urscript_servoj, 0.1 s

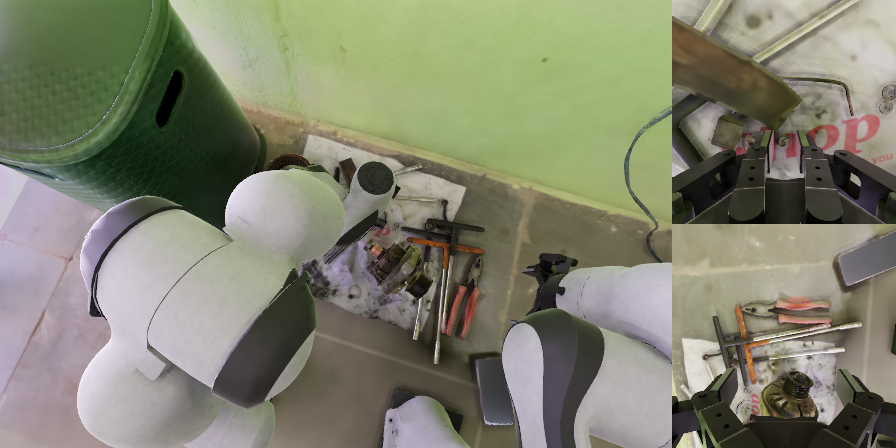R joints -1 -41 1 -153 0 113 45, 335 -228 335, 3 0 -100, -100 0 -3, 85. L joints -7 22 -9 -141 11 162 -56, 450 84 23, 0 0 -100, -26 -96 0, 21. Camera 231 80 921, 20 7 -98, 34 -94 0
servoj([-0.0096, -0.7239, 0.0180, -2.6648, 0.0067, 1.9685, 0.7790]) # right
rq_move(0) # right
servoj([-0.1173, 0.3842, -0.1628, -2.4588, 0.1990, 2.8263, -0.9777]) # left
rq_move(192) # left

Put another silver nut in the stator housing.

rq_move(198) # left
